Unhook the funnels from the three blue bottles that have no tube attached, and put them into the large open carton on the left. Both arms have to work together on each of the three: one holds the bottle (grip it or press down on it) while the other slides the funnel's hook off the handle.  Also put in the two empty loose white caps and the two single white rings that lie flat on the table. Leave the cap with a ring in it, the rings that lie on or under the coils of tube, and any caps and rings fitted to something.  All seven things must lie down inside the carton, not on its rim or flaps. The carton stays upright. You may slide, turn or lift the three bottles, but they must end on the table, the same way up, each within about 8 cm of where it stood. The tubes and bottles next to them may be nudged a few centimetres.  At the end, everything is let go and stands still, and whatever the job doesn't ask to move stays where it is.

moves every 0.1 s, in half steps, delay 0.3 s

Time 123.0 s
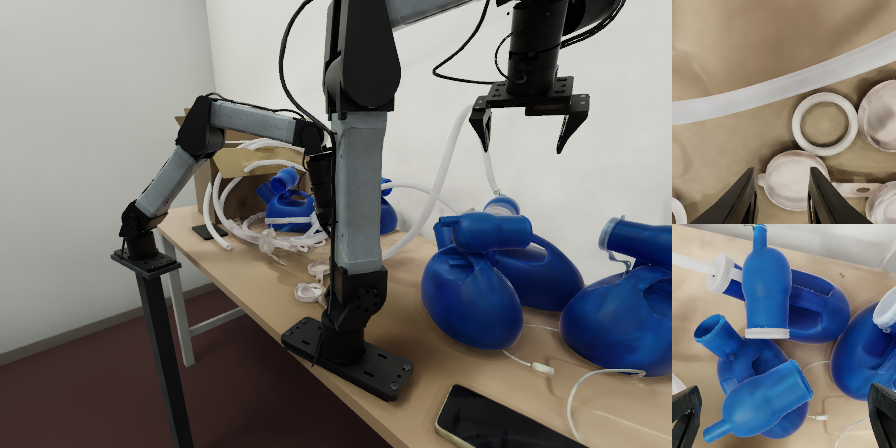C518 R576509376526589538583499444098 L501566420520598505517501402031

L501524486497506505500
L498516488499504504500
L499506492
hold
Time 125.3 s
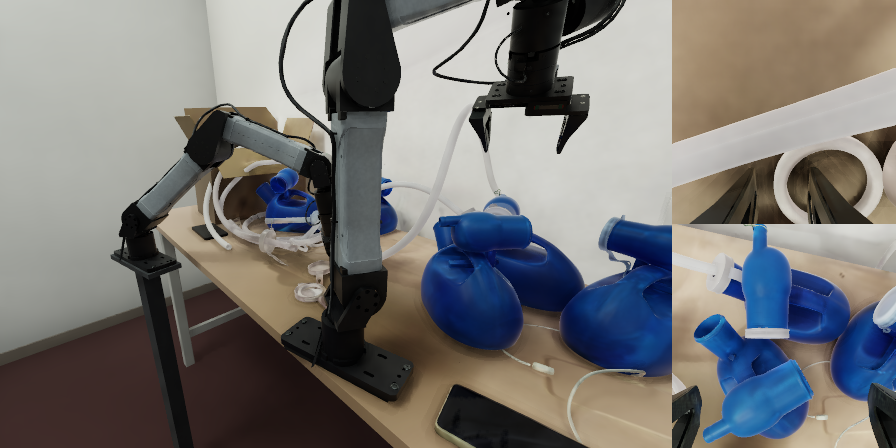C518 R576509376526589538583499444098 L505583418520598503514500401029

L488518500
L488518500
L490516500501500504474
L490516500499500504474
L488516500501500506490
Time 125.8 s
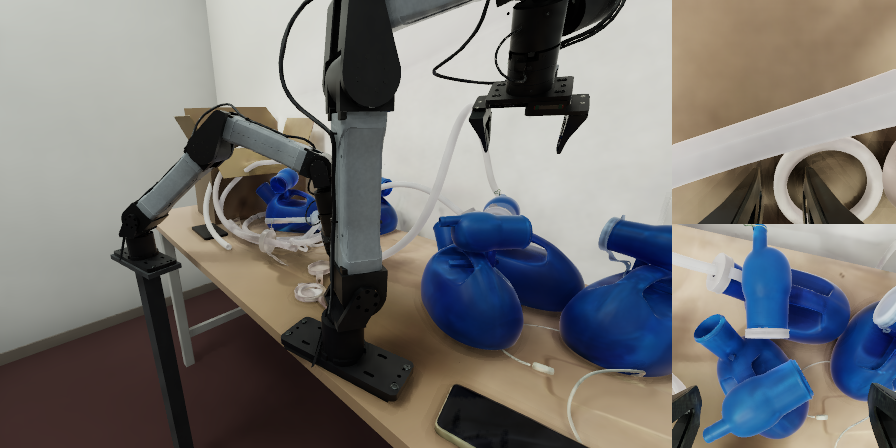C518 R576509376526589538583499444098 L505583418520598503514500401026

L486518501501500506493
L486516501501500506493
L486516501501500506493
L486516501499500506493
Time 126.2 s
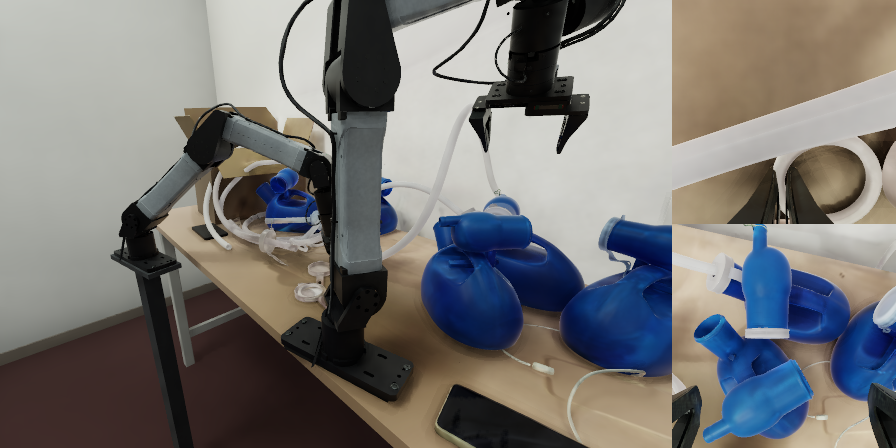C518 R576509376526589538583499444098 L506583417521598503514500401008

L486516501499500506493
L486516501501500506493
L486518501501500506493
L486516501501500506493
L486516501501500506493
L486516501501500506493
L486516501501500506493
L482500499500500512493
L476484500501500516493
L474454503501498514493
L474428505502498510493
L469400528505496503493
